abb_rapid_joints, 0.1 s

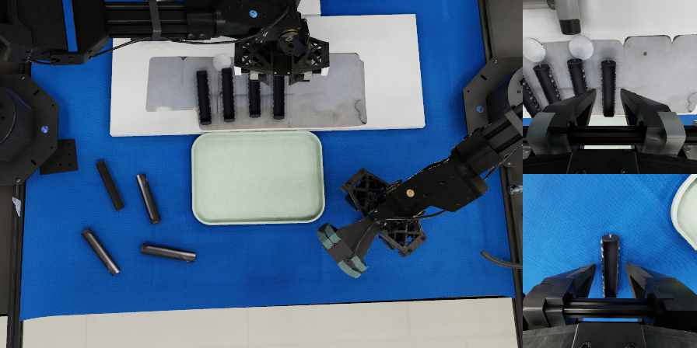R joints 33 11 33 0 45 -6, -180 -190 17, 0 0 -100, 78 62 0, 42. L joints 8 35 -17 -1 72 -79, 68 -33 63, 0 1 -100, -4 -100 -1, 32. Camera -268 10 925, 19 -1 -98, -4 -100 0
T_ROB_R: MoveAbsJ [32.8,11.4,32.9,0.5,45.4,-6.0], vmax, fine, tool0;
T_ROB_R: g_MoveTo 41.9;
T_ROB_L: MoveAbsJ [7.9,35.0,-16.7,-0.6,72.0,-78.9], vmax, fine, tool0;
T_ROB_L: g_MoveTo 32.4;

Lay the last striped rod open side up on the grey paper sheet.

T_ROB_R: MoveAbsJ [32.8,12.3,33.2,0.4,45.9,-6.1], vmax, fine, tool0;
T_ROB_R: g_MoveTo 42.1;
T_ROB_L: MoveAbsJ [6.3,33.3,-16.7,-1.3,72.9,-79.6], vmax, fine, tool0;
T_ROB_L: g_MoveTo 32.7;
